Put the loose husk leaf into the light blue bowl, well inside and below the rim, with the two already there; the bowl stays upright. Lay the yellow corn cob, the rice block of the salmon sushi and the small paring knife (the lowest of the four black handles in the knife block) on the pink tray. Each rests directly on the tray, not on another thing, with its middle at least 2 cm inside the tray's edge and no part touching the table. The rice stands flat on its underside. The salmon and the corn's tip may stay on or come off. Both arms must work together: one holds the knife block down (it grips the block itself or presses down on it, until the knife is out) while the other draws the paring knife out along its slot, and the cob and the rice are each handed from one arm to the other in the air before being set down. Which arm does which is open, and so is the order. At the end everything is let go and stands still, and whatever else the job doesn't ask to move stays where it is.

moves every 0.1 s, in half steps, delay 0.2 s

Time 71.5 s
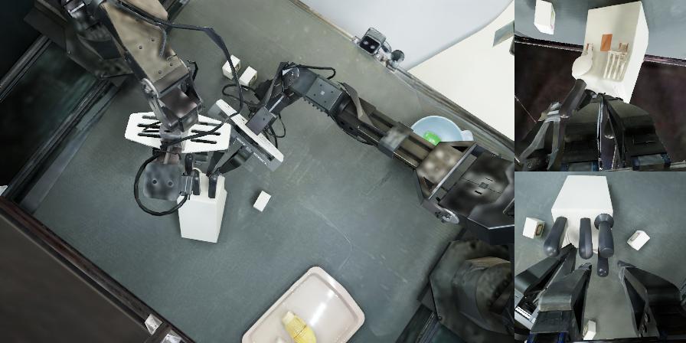C581 R470655279494595471401497511029 L478659272436541435576523439000

L503528492
L503528492495498496500
L503526492495498496500
L503524492495500496500
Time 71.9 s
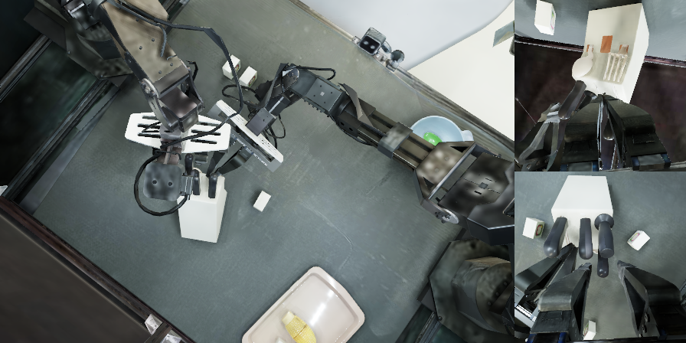C581 R470655279494595471401497511029 L478660272436541435576523439000

L503522492
L503522492
L503520492
L503520492
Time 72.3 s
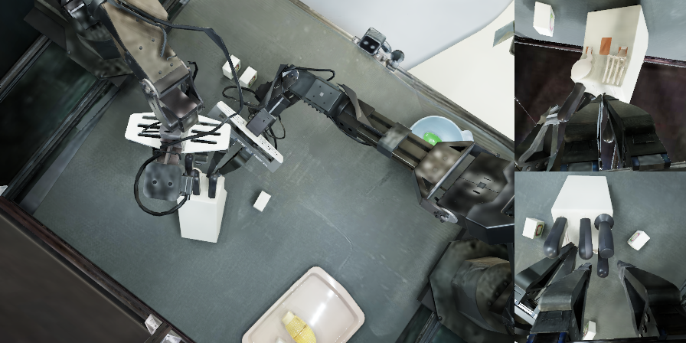C581 R470655279494595471401497511029 L478661272436540435576523439000

L502522494
L503520492
L502518494
L502518494
L501518496
L501518496
L501518496
L502516494
L501516496
L501514496
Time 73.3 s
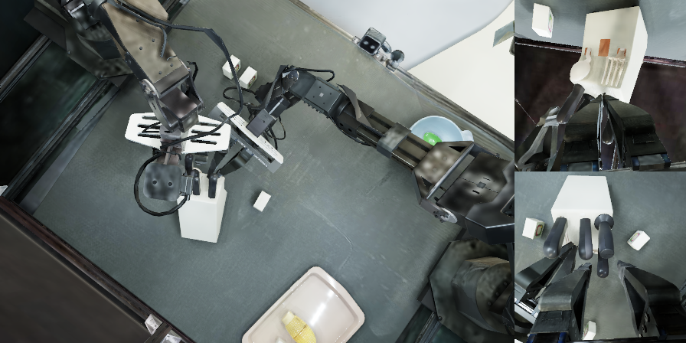C581 R470655279494595471401497511029 L478661272436540435576522439000

L501512496
L502512494
L501512496
L501512496
L501512496
L501512496
L501512496
R500500500502500501470 L501520496
R502500501501500498470 L501526496
R502500501501500498484 L502524494
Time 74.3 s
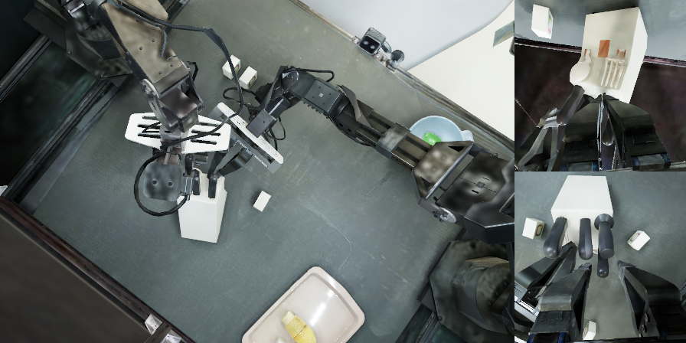C581 R470655279494596471401497511015 L478661272436540435576522439000

R502500501501500498487 L502524494
R501498498500500500487 L503522492
R501498498500500500487 L503522492
R502490505 L504522495
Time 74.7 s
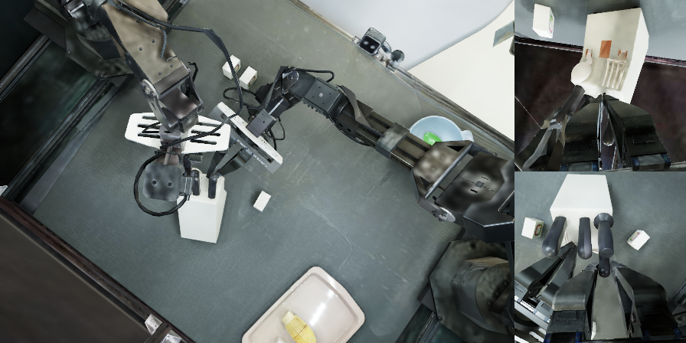C581 R470655279494596471401497511013 L477662272435539435575523438000

R504480512 L503522492
R506460524 L503522492
R511442534 L503520492
R517428542 L503520492
R517424542 L503518492
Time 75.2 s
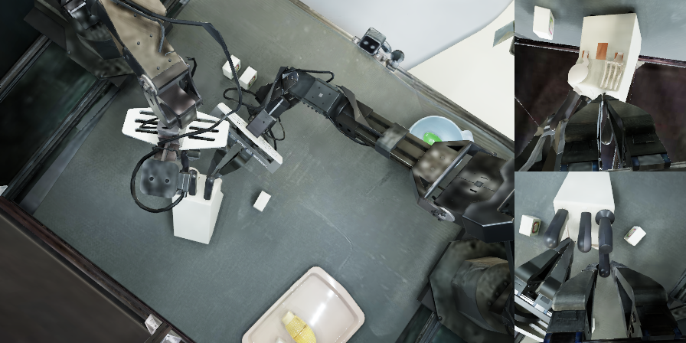C581 R469651284492596473401495512013 L478662272435539435576522438000

R517422542497498497490 L503518492
R517422542497496497490 L503516492
R520424533492498497490 L503518492
R524426521490500498490 L503516492
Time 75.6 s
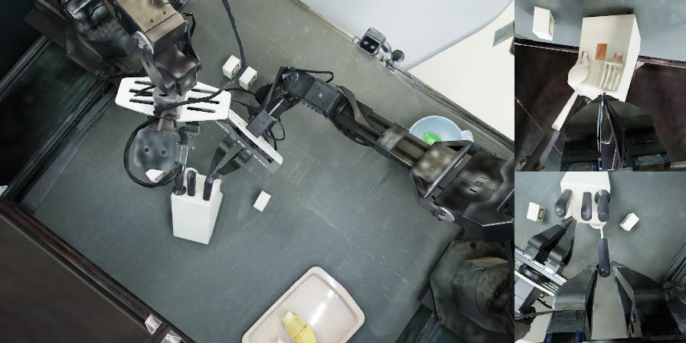C581 R471641290492596473401495512013 L478662272435539435576522438000

R528452480483502500490 L503516492
R530474445476504502490 L503516492
R533492427475506504490 L503516492
R534500423475504504490 L503516492
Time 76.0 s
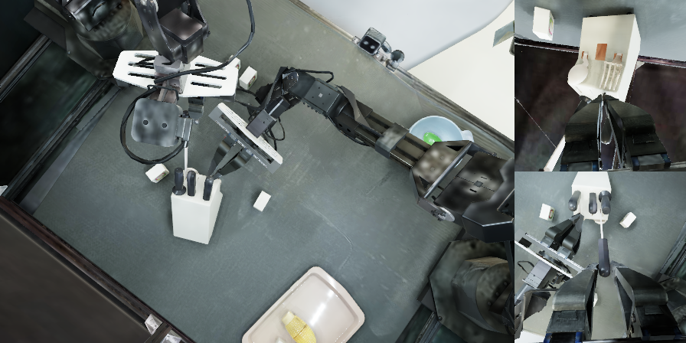C581 R474633288490593465401495515013 L478662272435539435576522438000

R537502420473502503490 L502516494
R540500419471502502490 L503516492
R529496443480500501490 L502516494
R532496446480498501490 L503516492
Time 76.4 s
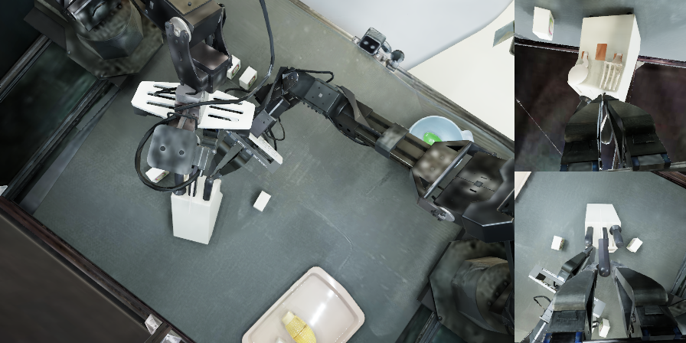C581 R478635275485587453402495521013 L478662272435539435576522438000

R538498435477498500490 L502516494
R544502425474498501490 L502516494
R534498446481496500490 L502516494
R534498446481496500490 L503508497
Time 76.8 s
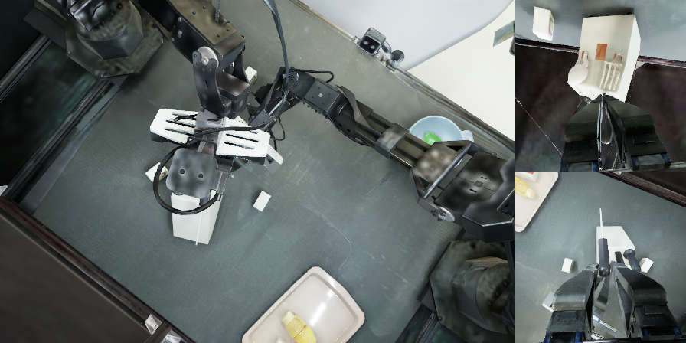C581 R484637263483580443403495522013 L478662272435539435576522438000

R541498438477494500490 L503500499
R549504430474494501490 L502492501
R539498450481494500490 L502492501
R541500451481492500490 L505484508
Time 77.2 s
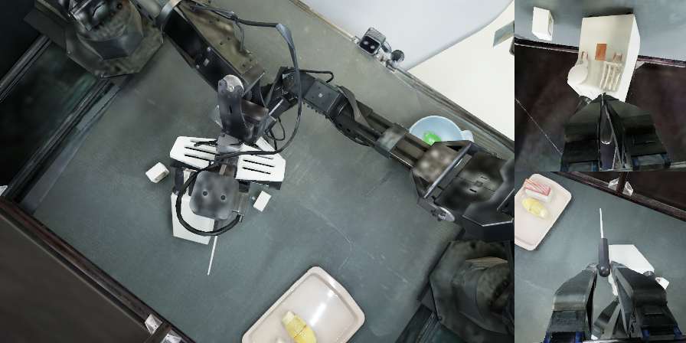C581 R489640253483573434402497521013 L478662272436540434576521439000

R548502445479490499490 L509476516
R557508438475488499490 L512466526
R542500454481492500490 L510468525
R545502457484490498490 L517462536
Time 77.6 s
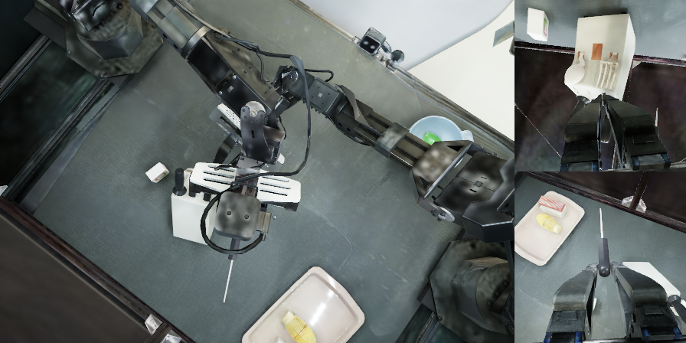C581 R495644245486566427402498518013 L479662271438541433578519440000

R554506451482488498490 L524454540
R562512446479484499490 L529446549
R545502463484488498490 L524450540505502504500
R546506466484488498490 L532454541505502504500
